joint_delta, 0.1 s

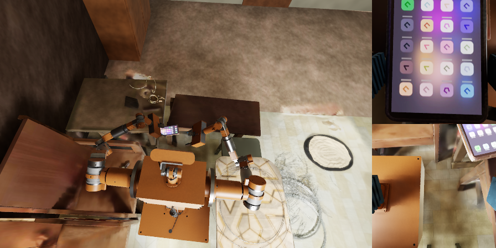R joints 137 -82 -118 -96 63 105 -36, 369 -39 163, -1 59 -81, 100 1 0, 88. L joints -119 -68 145 -115 -43 85 9, 444 162 84, 12 -42 -90, -96 -27 0, 83. Camera -146 -50 1362, 46 3 -89, 11 -99 2

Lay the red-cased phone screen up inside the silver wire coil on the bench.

R494496490513492489491501 L496436535486518547502459
